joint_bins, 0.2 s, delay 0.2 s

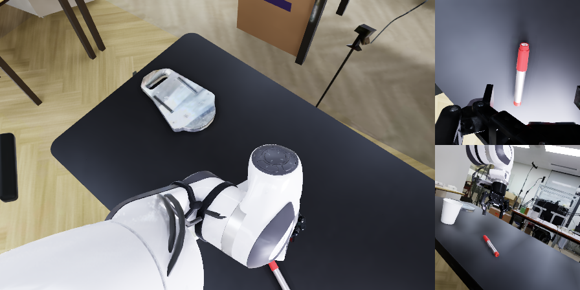R joints 19 19 -24 -126 -12 138 117, 526 -89 115, -10 -26 -96, 93 -37 0, 89. Camera 370 -47 838, 35 29 -89, 64 -77 0

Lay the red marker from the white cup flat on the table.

128 128 128 128 128 128 128 255
